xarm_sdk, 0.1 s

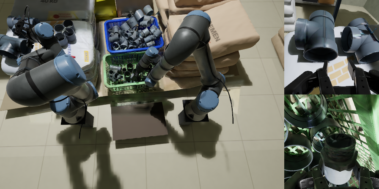R 308 11 125, -16 43 -89, -86 38 34, 56. L 404 642 473, 36 72 -60, 93 -26 25, 42. Camera -282 -25 1256, 36 -2 -93, -2 -100 1
right.set_servo_cartesian([308.3, 11.5, 124.9, 159.0, 18.1, -120.6])
right.set_gripper_position(540)
left.set_servo_cartesian([403.9, 642.4, 472.9, 157.1, -49.6, 92.4])
left.set_gripper_position(409)

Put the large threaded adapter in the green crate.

right.set_servo_cartesian([308.4, 11.5, 106.4, 158.9, 17.9, -120.7])
right.set_gripper_position(155)
left.set_servo_cartesian([404.0, 642.4, 472.9, 157.1, -49.6, 92.4])
left.set_gripper_position(406)
